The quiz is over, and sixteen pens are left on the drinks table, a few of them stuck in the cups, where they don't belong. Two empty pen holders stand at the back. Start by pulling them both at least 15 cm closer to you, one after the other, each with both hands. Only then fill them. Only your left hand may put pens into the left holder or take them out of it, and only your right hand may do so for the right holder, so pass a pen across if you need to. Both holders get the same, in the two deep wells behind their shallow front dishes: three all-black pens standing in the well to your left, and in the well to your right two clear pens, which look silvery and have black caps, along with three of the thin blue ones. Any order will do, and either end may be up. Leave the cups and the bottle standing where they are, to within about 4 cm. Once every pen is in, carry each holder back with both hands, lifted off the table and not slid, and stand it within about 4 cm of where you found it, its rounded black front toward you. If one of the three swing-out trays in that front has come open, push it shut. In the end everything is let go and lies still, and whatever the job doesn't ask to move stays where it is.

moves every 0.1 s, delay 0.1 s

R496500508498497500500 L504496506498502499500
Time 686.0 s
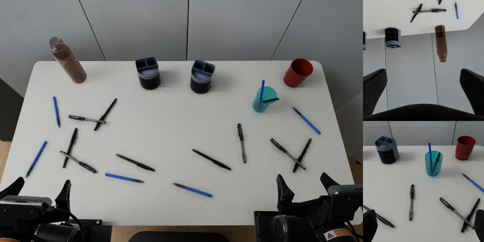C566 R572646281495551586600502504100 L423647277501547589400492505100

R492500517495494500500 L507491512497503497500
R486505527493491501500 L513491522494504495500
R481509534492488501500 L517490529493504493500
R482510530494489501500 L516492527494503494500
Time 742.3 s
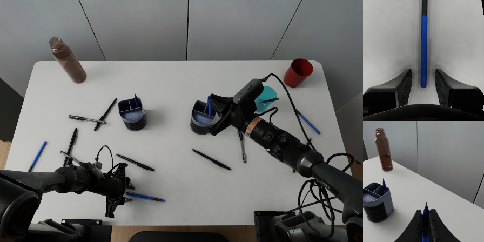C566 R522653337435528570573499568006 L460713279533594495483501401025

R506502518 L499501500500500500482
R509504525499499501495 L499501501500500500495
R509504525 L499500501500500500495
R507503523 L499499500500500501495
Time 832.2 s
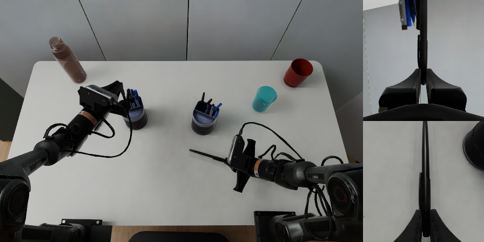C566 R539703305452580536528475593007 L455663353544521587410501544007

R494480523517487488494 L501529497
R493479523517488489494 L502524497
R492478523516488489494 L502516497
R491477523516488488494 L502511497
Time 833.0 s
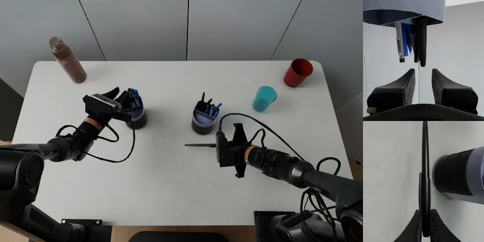C566 R535693315462579548490445583007 L455673353542521588410501543023

R487472520515487487494 L489488476495500501500
R488472519514488487494 L481489469492500501500
R491477515510492492494 L484497474492500501500
R491477514510491491494 L483507472489500503500
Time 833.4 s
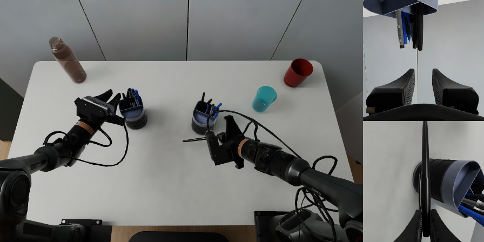C566 R532687320467578553471438573007 L450668347541523588409501542023

R490476514510491490494 L478514470486500505500
R490477513509492492494 L479515473486499505500
R489475513509492491494 L478521474484500507505
R488473513510491490494 L475526475483499509505
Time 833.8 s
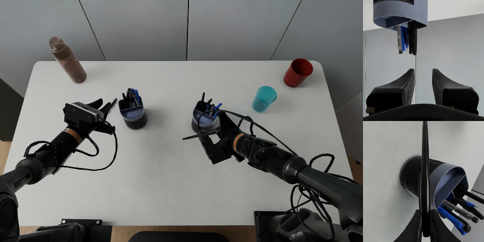C566 R530682324470577557456436563007 L443670340540535585409502542025

R490476512508493492494 L479523480486499508500
R490475512508493491494 L479527485485499509500
R489474511508492490494 L475531489485499509500
R490477510507493491494 L477527493487499508500
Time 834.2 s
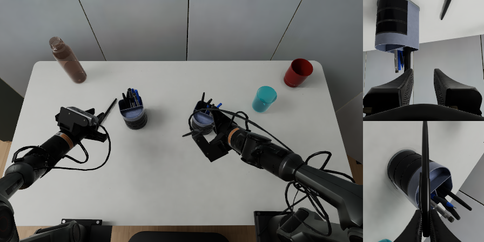C566 R527676327474576560443438554007 L436677334536550579409499541028

R490478509507493491494 L477532497486500508500
R490479509506493490494 L478537500485501507500
R490479509506493489494 L477538501485501507500
R490478510506492487494 L480541502486501506506
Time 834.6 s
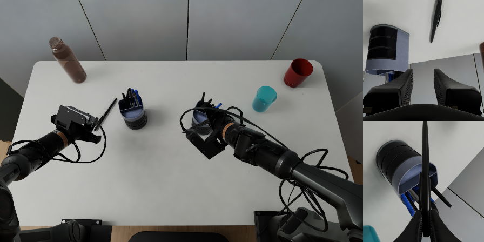C566 R524671329478575563432442545007 L429686334532563571410498543028

R489476510506491486494 L482543504487501505506
R491480508505493489494 L487534503490501504500
R491479507505492488494 L491531502492501503500
R490478508505492486494 L493532502493502503500
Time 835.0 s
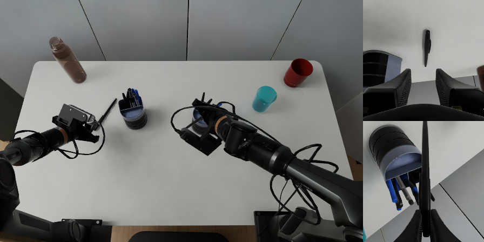C566 R522665332483574565420451535007 L424697336531572562410500544033

R489474510505491483494 L496532503495501502500
R489473510505490481494 L497530503497500502500
R490474510505491481494 L499526503
R491476509504491481494 L501522503
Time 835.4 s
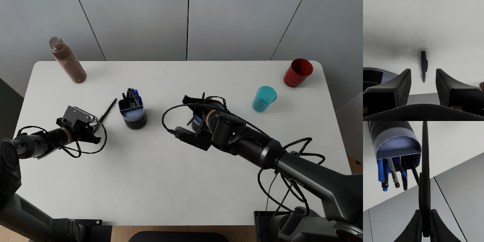C566 R519658334490574567409466524007 L423707337530575558411501545033

R494483507503494487494 L503514502
R495484507502495488494 L504510501
R495485508502495488494 L504508500
R495485508502495488494 L504508500
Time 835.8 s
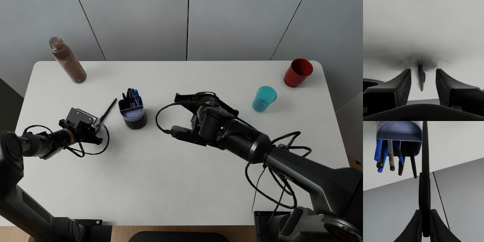C566 R516654337497573568403481516007 L423712338529576558410500544033

R496487506502496491494 L503506499
R497490507502497493494 L503505499
R497492508502497493494 L504504499
R497492510503497492494 L504504499
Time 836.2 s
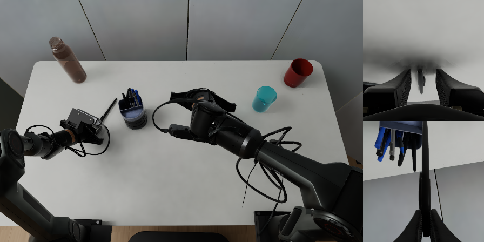C566 R515652338502573568401490513007 L423713339529576558410500544033

R497492511503496492494 L504504499
R497492509502497494494 L503503499
R498492506502498496494 L503503499
R499492505 L504502498
